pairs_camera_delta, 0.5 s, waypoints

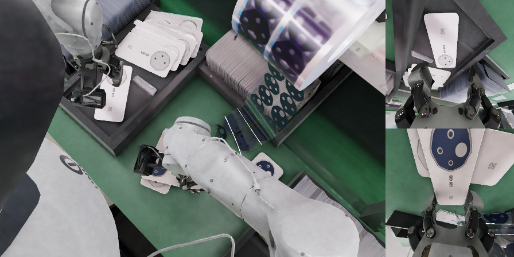R -7 113 961, 0 32 95, 23 -92 31, 71. L -227 -132 948, 0 32 95, -99 -11 4, 82. Camera 965, 0 -32 -95

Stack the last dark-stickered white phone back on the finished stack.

R: position x=+5 y=-7 z=-22 rotation rx=+0.1 ry=+0.3 rz=+0.6 grip=-6 | L: position x=+0 y=+0 z=+0 grip=+1
